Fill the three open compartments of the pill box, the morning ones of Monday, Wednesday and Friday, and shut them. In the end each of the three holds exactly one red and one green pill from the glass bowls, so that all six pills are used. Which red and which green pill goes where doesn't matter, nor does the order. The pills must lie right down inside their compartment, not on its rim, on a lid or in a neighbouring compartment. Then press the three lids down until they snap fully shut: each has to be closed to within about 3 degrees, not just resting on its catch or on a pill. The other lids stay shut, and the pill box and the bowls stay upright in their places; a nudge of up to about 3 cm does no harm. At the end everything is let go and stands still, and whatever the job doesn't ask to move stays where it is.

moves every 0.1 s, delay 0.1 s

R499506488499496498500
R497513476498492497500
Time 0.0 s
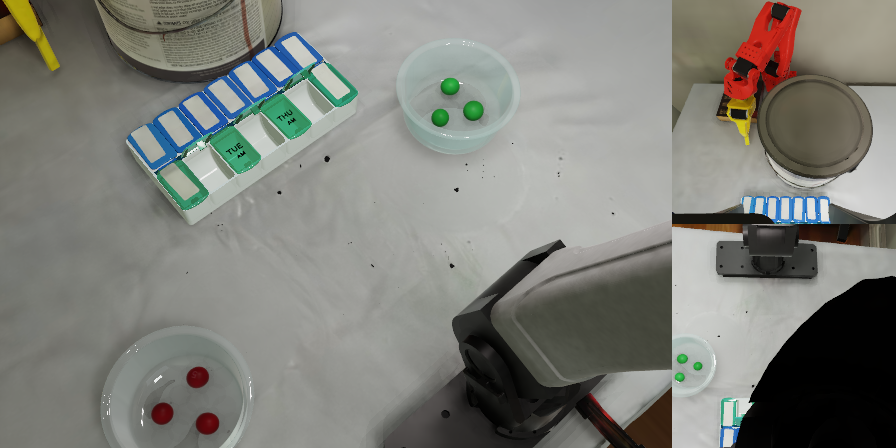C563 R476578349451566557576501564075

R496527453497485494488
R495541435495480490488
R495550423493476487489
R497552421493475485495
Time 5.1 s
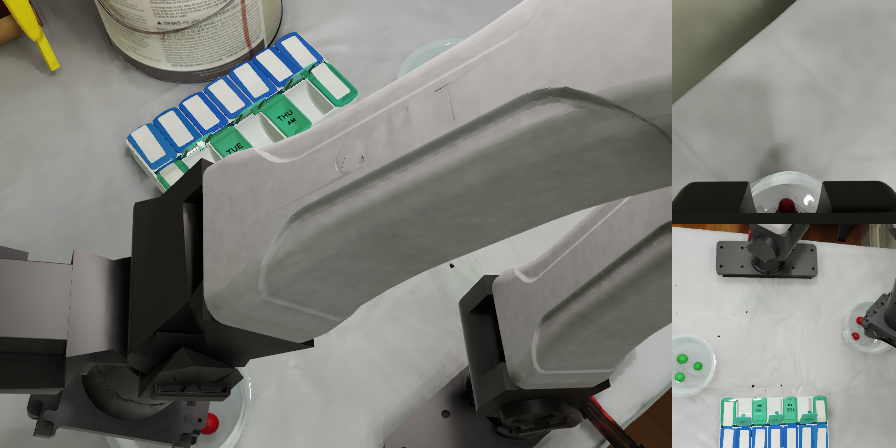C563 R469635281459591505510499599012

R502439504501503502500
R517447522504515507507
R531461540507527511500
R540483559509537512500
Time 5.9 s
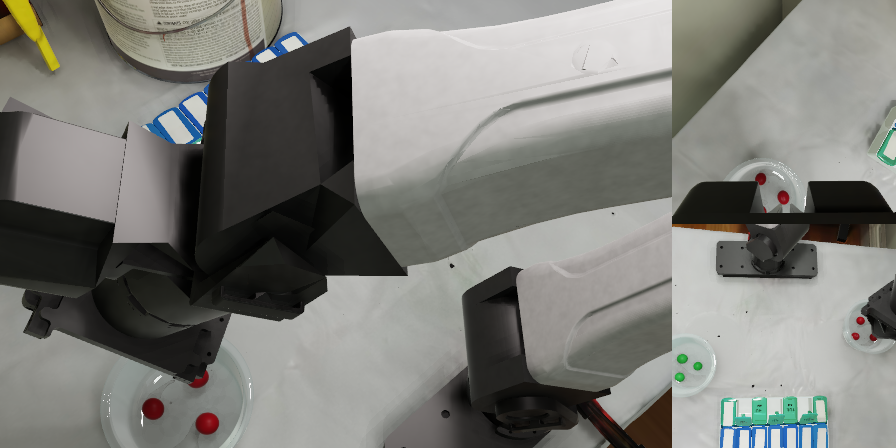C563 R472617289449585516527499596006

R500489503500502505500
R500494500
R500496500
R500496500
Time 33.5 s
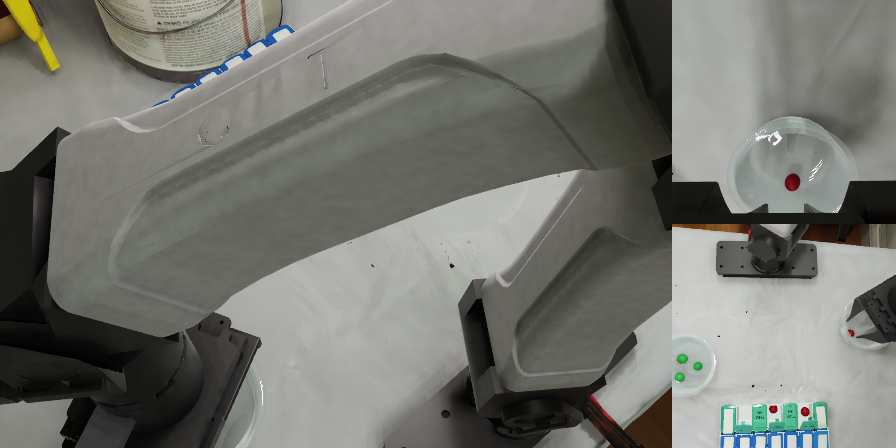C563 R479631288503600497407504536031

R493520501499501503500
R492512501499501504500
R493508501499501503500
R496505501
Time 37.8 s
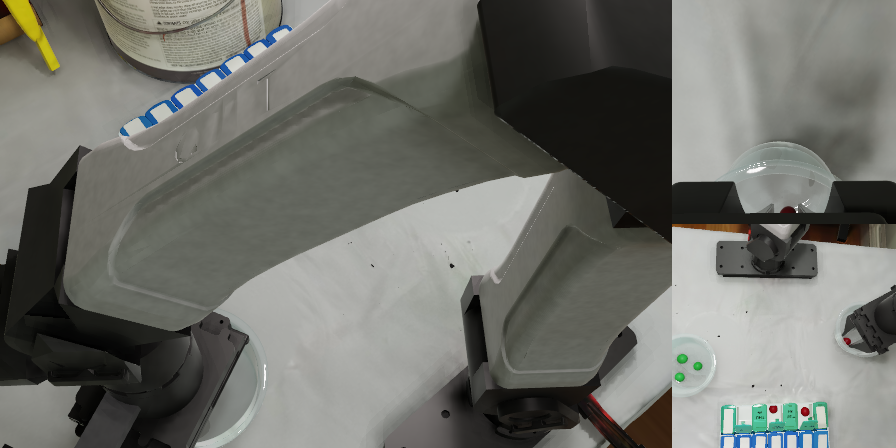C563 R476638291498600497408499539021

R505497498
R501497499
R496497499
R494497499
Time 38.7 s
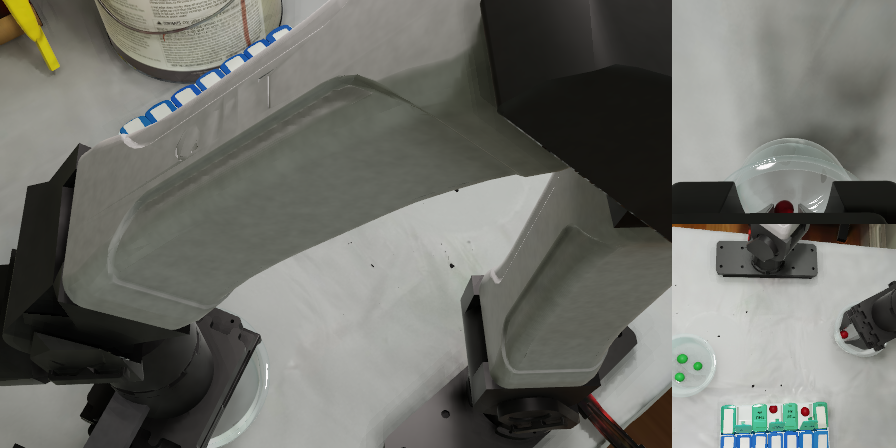C563 R479637291502600497408503540021

R496499500
R497500500
hold
hold
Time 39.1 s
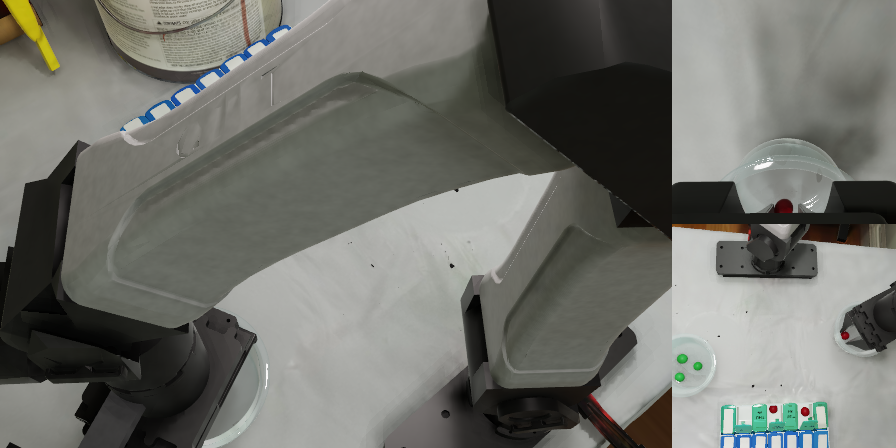C563 R478637291501600497408502540021

hold
hold
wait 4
R501502500
R501502500501500500487
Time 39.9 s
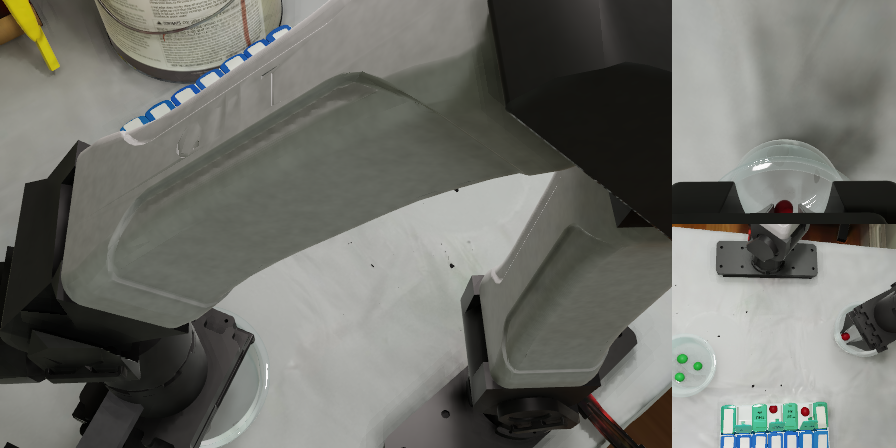C563 R477637291500600497408501540021

R501502500501500500487
R502502501500500499495
R503502501
R503502501
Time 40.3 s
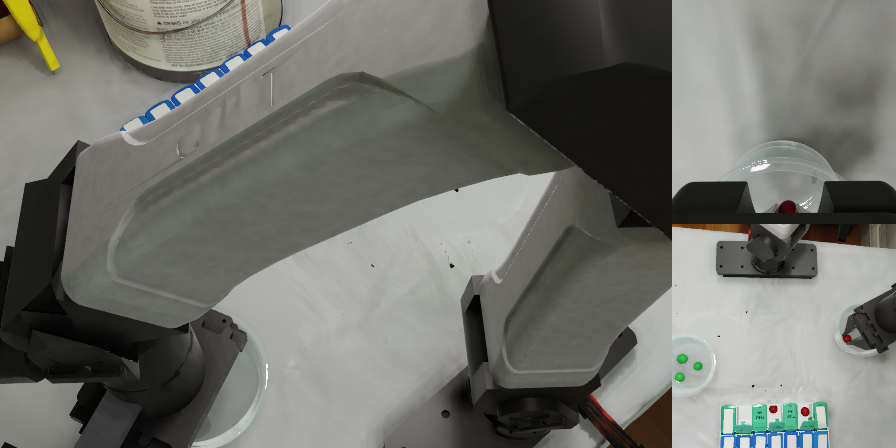C563 R477637291499600497408501540013

R503502500
R503492500
R503483499
R502473499
R498464498
R499457504500507505490
R505454510499514507490
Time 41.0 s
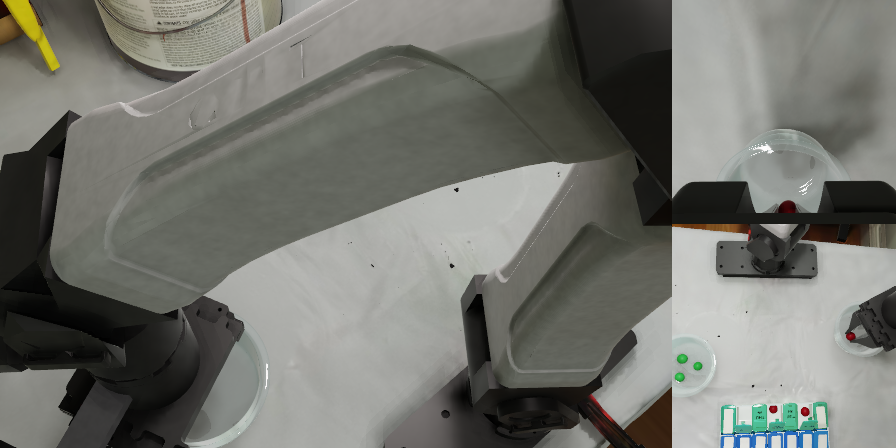C563 R477630291499600497408501540013

R512467522498526511490
R516480532497535514490
R518493536496540517490
R518501534495541518490
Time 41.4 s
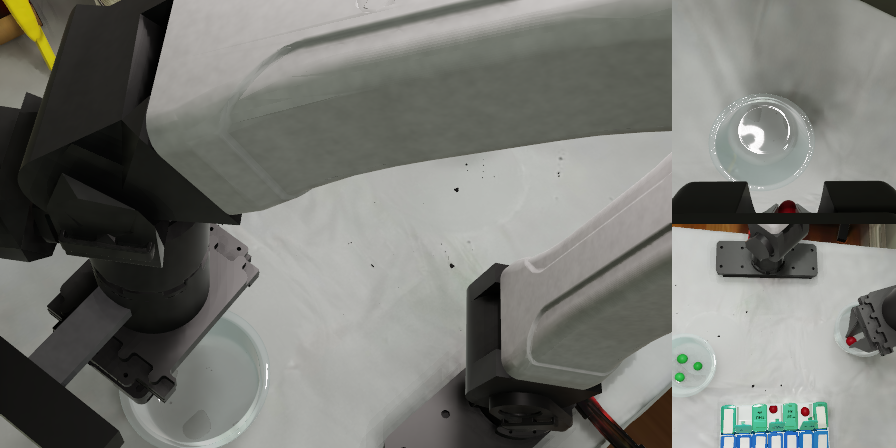C563 R481620301482598499427487567013

R512501533495540521490
R506499534495540523490
R503498535495540525490
R502497536496540525490
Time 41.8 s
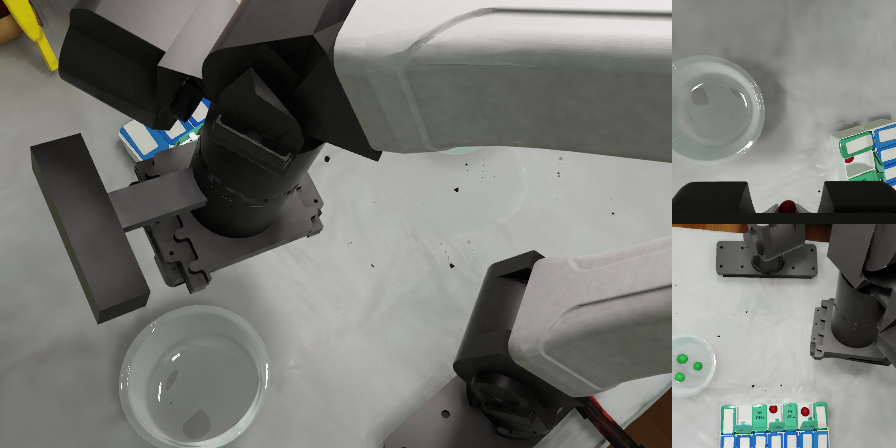C563 R487621311466594507462479590013

R502497536496540525490
R502496537496539525490
R502496538496540526490
R503496539497540527490
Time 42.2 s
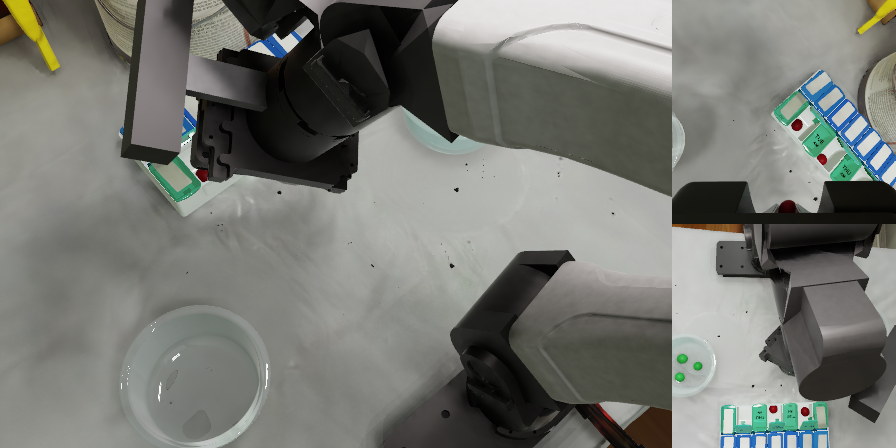C563 R492621325453584527516479596013

R502495538497539527490
R502494539498538526490
R500493536499534524490
R500494534499531522490
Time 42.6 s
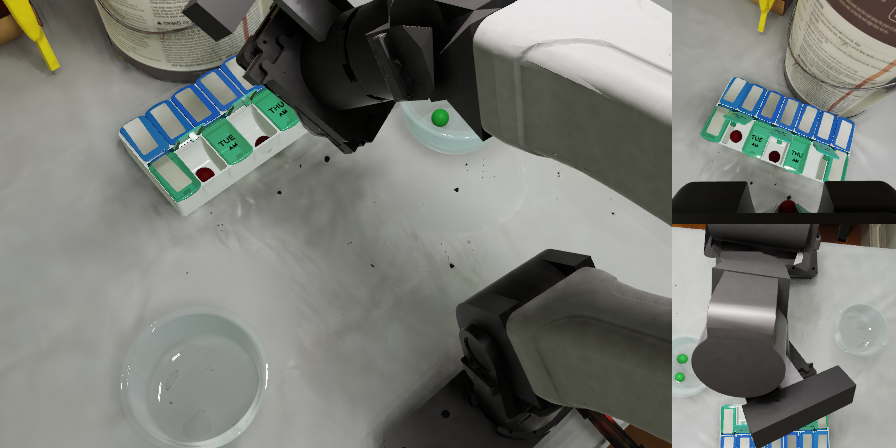C563 R496621335450575544554487583013

R496501528499523518490
R494509524499517514490
R491515518499510509490
R490516516500506506490
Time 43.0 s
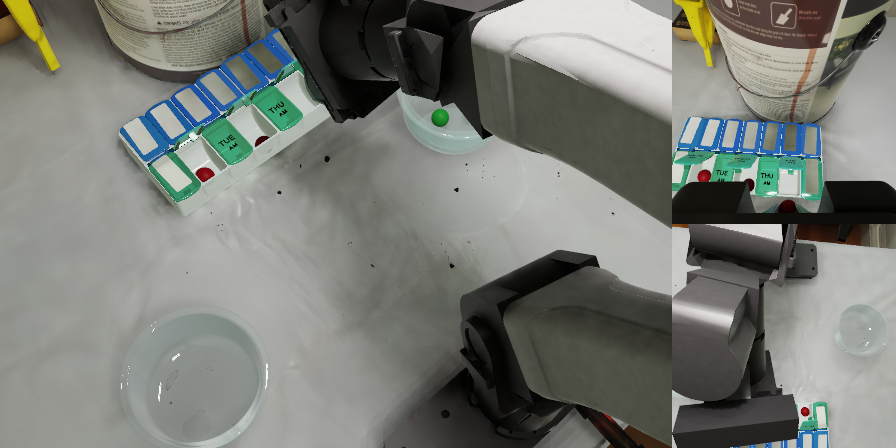C563 R496623343451568554573498568013

R491511515502504504490
R492508513503503503490
R495504511503502503490
R495503508503502502490
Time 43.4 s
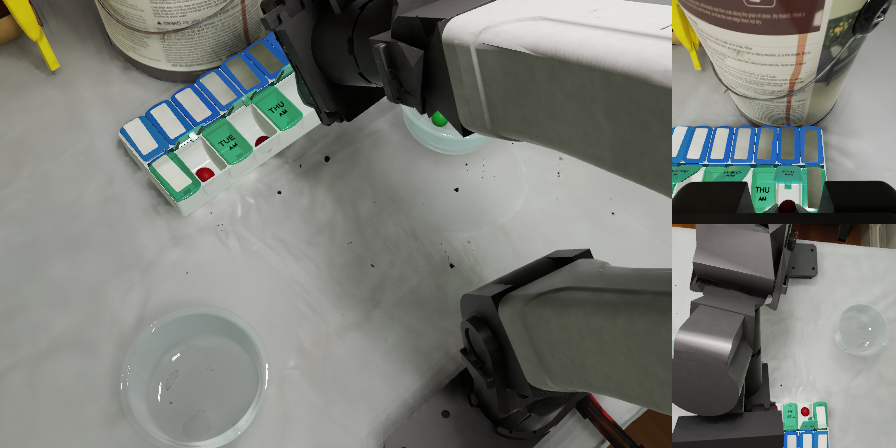C563 R494628346451567555575501566013

R497502506
R499502504
R500502502
R500503501
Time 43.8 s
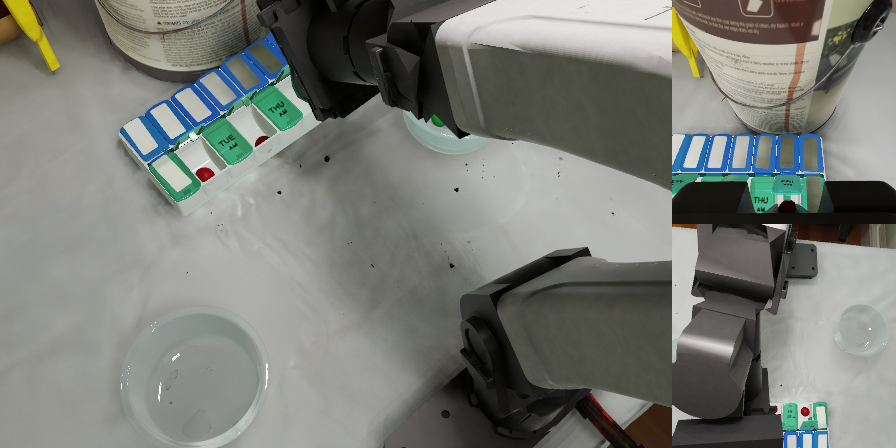C563 R493628347450565557576501565013

R500503500
R501503500
R500503500
R500502500
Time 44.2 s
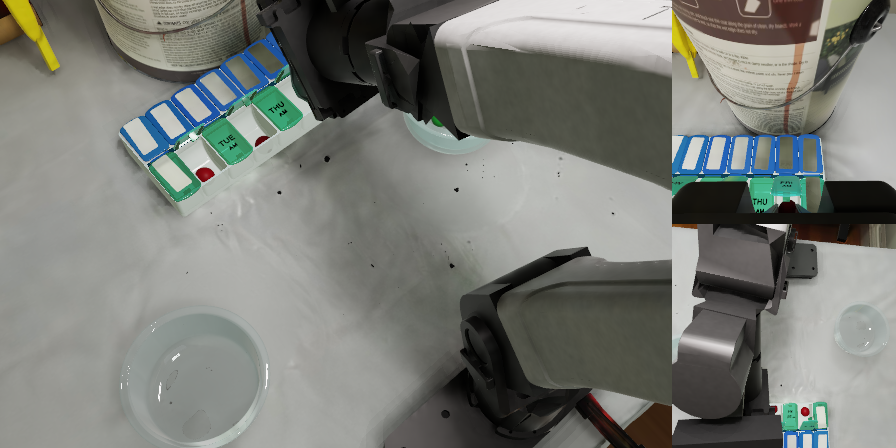C563 R493628348451565557576501565013

hold
hold
hold
R500500500500500500516
R500500500500499500516
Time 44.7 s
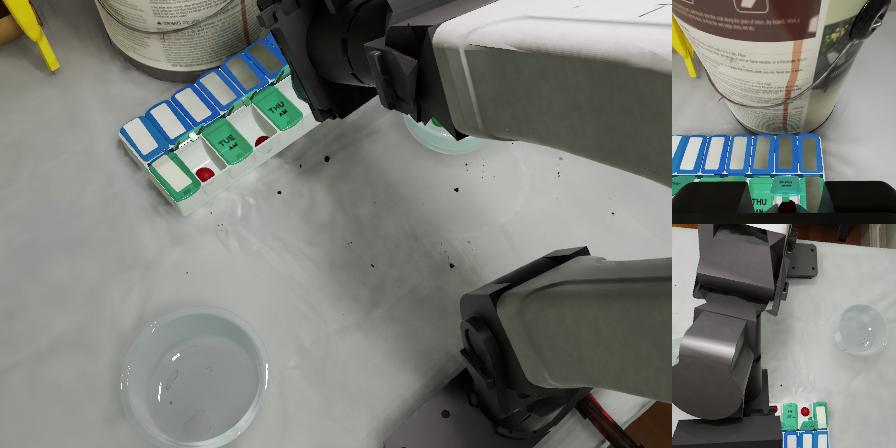C563 R493629348451565558577501564013

R500500500500499500515
hold
hold
hold
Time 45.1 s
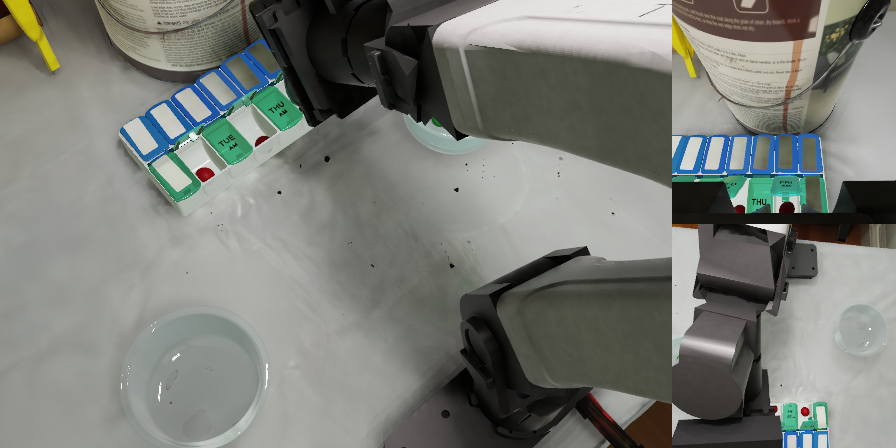C563 R493629348451565558577501564027

hold
R506489494
R511477488
R522461493496488493500
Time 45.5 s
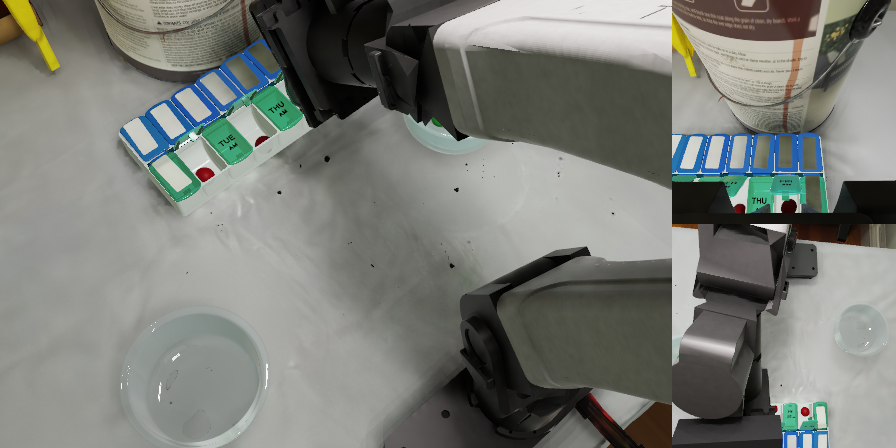C563 R494628347451565558577500564028

R530450500492477487500
R539458504487465481500
R544476492483456478500
R551508470478452476500
